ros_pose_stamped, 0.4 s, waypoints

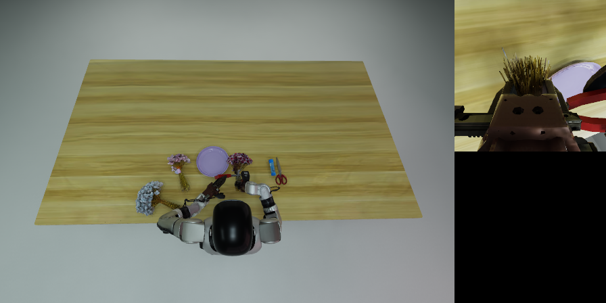R 249 -47 94, 37 33 -87, -4 94 34, 26. L 270 32 133, 74 -66 -8, -15 -28 95, 54. Camera -35 16 1167, 40 0 -92, 0 -100 0
right_pose: {position: {x: 0.2492, y: -0.0470, z: 0.0937}, orientation: {x: 0.011, y: 0.967, z: 0.172, w: 0.187}}
right_gripper: {position: 0.0261}
left_pose: {position: {x: 0.2702, y: 0.0322, z: 0.1332}, orientation: {x: 0.709, y: 0.191, z: 0.372, w: 0.567}}
left_gripper: {position: 0.0537}

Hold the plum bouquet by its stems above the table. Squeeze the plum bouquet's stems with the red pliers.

right_pose: {position: {x: 0.2492, y: -0.0473, z: 0.0937}, orientation: {x: 0.008, y: 0.967, z: 0.168, w: 0.190}}
right_gripper: {position: 0.0000}
left_pose: {position: {x: 0.2712, y: 0.0335, z: 0.1328}, orientation: {x: 0.708, y: 0.193, z: 0.378, w: 0.565}}
left_gripper: {position: 0.0135}
